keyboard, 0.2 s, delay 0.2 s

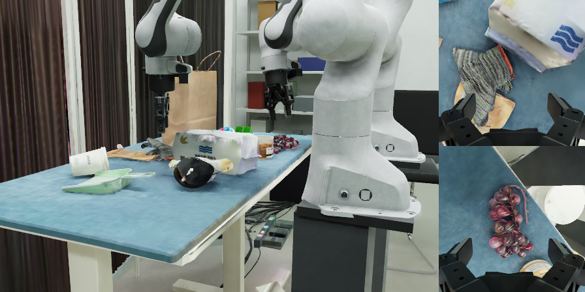R 206 169 1401, 10 97 -20, 43 -23 -87, 85. L -165 175 1202, 0 100 3, 2 3 -100, 80. Camera 279, 0 19 98, 100 0 0

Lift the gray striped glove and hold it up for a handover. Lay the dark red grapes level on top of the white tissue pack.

R> d2 f12 s2 L> a7 f2 w8 q6 l6 x18
